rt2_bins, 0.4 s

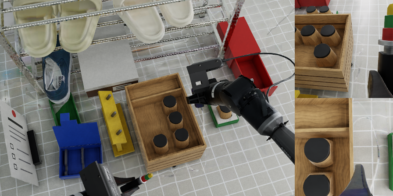R 384 -167 194, 47 5 -88, 6 -100 -2, 54. L 174 84 231, 25 -82 -52, -97 -20 -15, 16. Camera 19 79 997, 43 -10 -90, -22 -98 0

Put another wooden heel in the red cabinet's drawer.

0 105 169 126 126 129 129 118 128 128 128 128 128 128 255
